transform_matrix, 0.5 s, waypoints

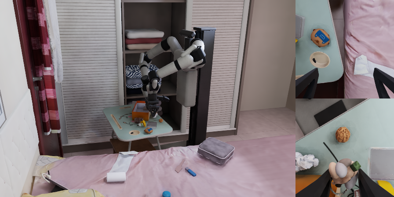R 255 16 84, -27 11 -96, 47 88 -3, 37. L 356 238 183, 1 0 -100, 14 99 0, 79. Camera 927 1695 851, -33 -88 -34, -94 35 0
right matrix: -0.842 0.467 -0.271 0.255 0.456 0.884 0.106 0.016 0.289 -0.034 -0.957 0.084; gripper: 0.037
left matrix: -0.989 0.145 0.007 0.356 0.145 0.989 0.000 0.238 -0.007 0.001 -1.000 0.183; gripper: 0.079

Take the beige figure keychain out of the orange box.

right matrix: -0.846 0.460 -0.271 0.229 0.435 0.888 0.149 0.112 0.309 0.008 -0.951 0.056; gripper: 0.000
left matrix: -0.990 0.143 0.008 0.356 0.143 0.990 0.000 0.238 -0.008 0.001 -1.000 0.183; gripper: 0.080
